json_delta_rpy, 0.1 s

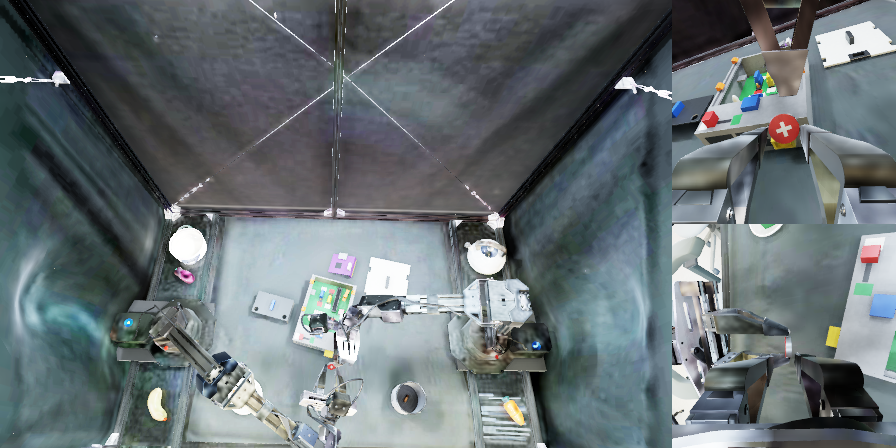R -83 -14 126, -47 32 -82, 86 -3 -51, 19. L -108 -1 93, 95 -8 -29, -17 -95 -28, 23. Camera -227 6 1251, 45 -1 -89, 2 -100 2

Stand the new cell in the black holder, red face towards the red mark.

{"right": {"position": {"x": -0.2, "y": 1.0, "z": -3.0}, "rotation": {"roll": 0.0, "pitch": 0.0, "yaw": 0.3}, "grip": 0.36}, "left": {"grip": 0.14}}
